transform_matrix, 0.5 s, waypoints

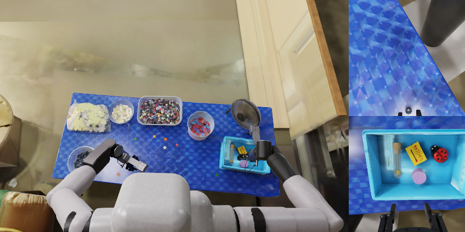R 264 -407 185, 0 1 -100, -18 -98 -1, 52. L 261 179 31, -18 -31 -94, -86 50 0, 26. Camera 58 -22 1419, 34 -2 -94, -2 -100 1
right matrix: 0.984 -0.177 0.000 0.264 -0.177 -0.984 0.007 -0.407 -0.002 -0.007 -1.000 0.185; gripper: 0.052
left matrix: -0.469 -0.865 -0.178 0.261 -0.809 0.502 -0.306 0.179 0.354 0.001 -0.935 0.031; gripper: 0.026

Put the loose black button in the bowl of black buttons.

right matrix: 0.984 -0.178 0.000 0.264 -0.178 -0.984 0.006 -0.406 -0.001 -0.006 -1.000 0.185
left matrix: -0.472 -0.863 -0.181 0.258 -0.806 0.506 -0.309 0.173 0.358 0.000 -0.934 0.019; gripper: 0.025
